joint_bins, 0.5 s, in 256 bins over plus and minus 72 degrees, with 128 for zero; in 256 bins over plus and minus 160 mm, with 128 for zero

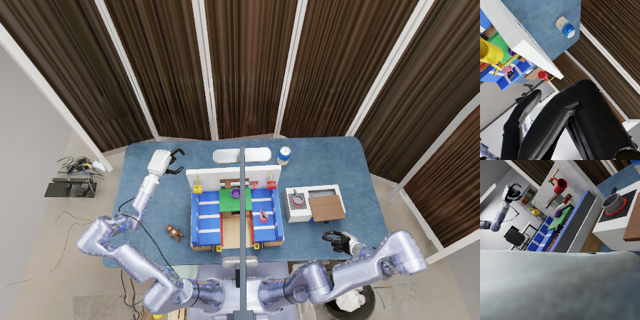R joints 21 -27 -8 -110 -116 32 125, 221 -363 198, 49 85 -16, 50 -43 -75, 35, tips -19 91 125, -33 120 145, -31 77 88, -46 80 76, -61 81 63. L joints -50 -52 0 -92 70 74 -28, 504 232 377, 20 -87 -45, 78 -13 61, 49, tips 21 88 122, 42 130 141, 32 81 73, 48 82 65, 64 82 55. Camera -92 9 1389, 51 -2 -86, -3 -100 0

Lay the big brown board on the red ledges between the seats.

153 107 105 157 107 139 198 89 128 128 128 128 128 128 128 128 128 128 128 128 128 128 128 128 128 128 128 128 128 128 131 128 128 128 128 128 128 128 128 128 128 128 128 128 128 128
